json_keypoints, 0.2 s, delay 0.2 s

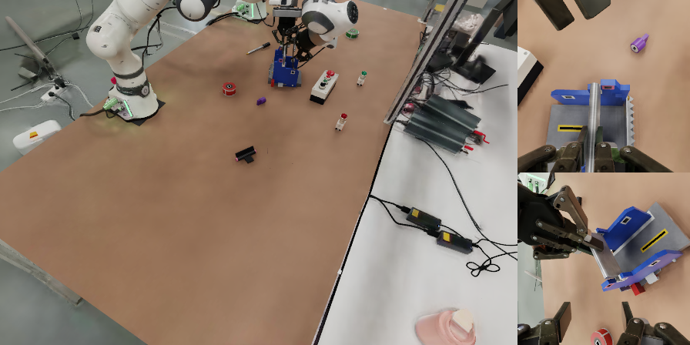R 473 -73 208, -64 26 -72, 72 -12 -68, 59. L 418 17 148, 22 -38 -90, -91 -42 -4, 11. Camera 859 -1163 863, -24 55 -80, 88 47 6
{"right": {"points": [549.8, -104.2, 295.2, 444.7, -67.9, 235.1, 502.1, -77.1, 181.4]}, "left": {"points": [391.8, 63.3, 255.4, 403.8, 10.7, 147.1, 432.0, 23.9, 148.3]}}

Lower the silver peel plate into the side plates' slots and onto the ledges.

{"right": {"points": [549.8, -104.4, 295.2, 444.8, -68.1, 235.1, 502.0, -77.4, 181.4]}, "left": {"points": [372.2, 55.3, 252.1, 404.4, 11.8, 144.6, 422.2, 20.2, 148.4]}}
